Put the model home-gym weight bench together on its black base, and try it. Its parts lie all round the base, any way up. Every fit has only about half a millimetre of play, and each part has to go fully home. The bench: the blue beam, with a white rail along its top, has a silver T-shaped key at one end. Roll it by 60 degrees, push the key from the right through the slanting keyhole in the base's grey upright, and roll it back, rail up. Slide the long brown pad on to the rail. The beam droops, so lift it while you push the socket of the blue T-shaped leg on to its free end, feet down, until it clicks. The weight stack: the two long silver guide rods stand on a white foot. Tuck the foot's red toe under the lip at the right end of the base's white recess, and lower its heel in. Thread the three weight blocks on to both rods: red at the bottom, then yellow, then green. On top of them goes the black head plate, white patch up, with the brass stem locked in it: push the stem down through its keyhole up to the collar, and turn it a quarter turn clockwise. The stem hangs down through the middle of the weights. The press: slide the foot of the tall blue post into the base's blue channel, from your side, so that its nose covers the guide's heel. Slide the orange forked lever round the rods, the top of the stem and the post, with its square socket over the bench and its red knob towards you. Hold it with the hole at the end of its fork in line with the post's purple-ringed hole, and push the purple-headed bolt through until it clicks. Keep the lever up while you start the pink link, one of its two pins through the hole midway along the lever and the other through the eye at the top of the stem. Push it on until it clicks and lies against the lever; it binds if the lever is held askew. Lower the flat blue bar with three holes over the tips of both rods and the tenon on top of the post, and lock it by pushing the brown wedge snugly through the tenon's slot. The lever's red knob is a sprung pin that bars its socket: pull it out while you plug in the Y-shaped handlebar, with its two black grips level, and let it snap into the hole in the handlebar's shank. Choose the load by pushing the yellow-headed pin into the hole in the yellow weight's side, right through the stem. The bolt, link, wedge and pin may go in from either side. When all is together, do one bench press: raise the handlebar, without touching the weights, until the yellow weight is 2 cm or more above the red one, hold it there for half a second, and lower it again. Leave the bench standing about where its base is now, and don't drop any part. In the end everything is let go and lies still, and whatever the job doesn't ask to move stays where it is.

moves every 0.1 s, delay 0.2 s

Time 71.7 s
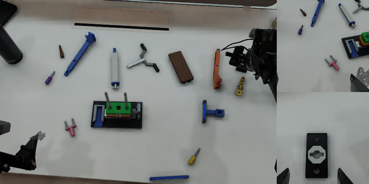C566 R593679367521580557594500465057 L431640292518557580598500478086

R502508505
R503515508
R502518507
R502516506
R502511508
R502510507
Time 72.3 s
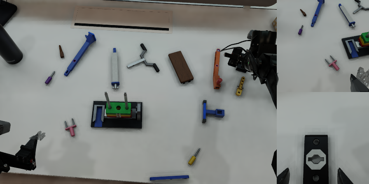C566 R594684370521580556594500465057 L431640292518557580598500478086

R502510505
R501507503
R501506504
R500507505
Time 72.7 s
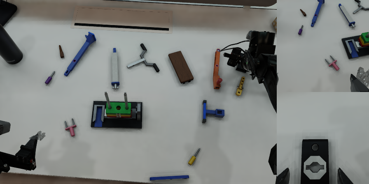C566 R595687371522580556593500464057 L431640292518557580598500478086

R501509505
R501509504
R500506502
R499503501
